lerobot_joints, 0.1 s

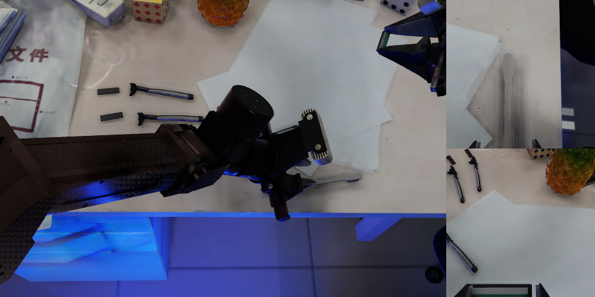R joints -15 103 93 -62 -56 -73, 409 -265 205, 35 75 -56, 91 -41 2, 37. L joints -51 119 74 7 25 21, 278 -165 56, 10 -81 -57, -99 -12 0, 29. Camera -1 -1 697, 44 -5 -89, -1 -100 5
{"right_j1.pos": -15.3, "right_j2.pos": 103.4, "right_j3.pos": 93.3, "right_j4.pos": -62.4, "right_j5.pos": -55.7, "right_j6.pos": -72.9, "right_grip.pos": 42, "left_j1.pos": -51.0, "left_j2.pos": 118.6, "left_j3.pos": 73.8, "left_j4.pos": 6.8, "left_j5.pos": 24.7, "left_j6.pos": 20.7, "left_grip.pos": 33}

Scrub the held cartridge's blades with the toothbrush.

{"right_j1.pos": -15.4, "right_j2.pos": 103.5, "right_j3.pos": 93.3, "right_j4.pos": -63.5, "right_j5.pos": -55.8, "right_j6.pos": -72.7, "right_grip.pos": 0, "left_j1.pos": -51.1, "left_j2.pos": 119.1, "left_j3.pos": 74.2, "left_j4.pos": 7.5, "left_j5.pos": 24.6, "left_j6.pos": 20.2, "left_grip.pos": 33}
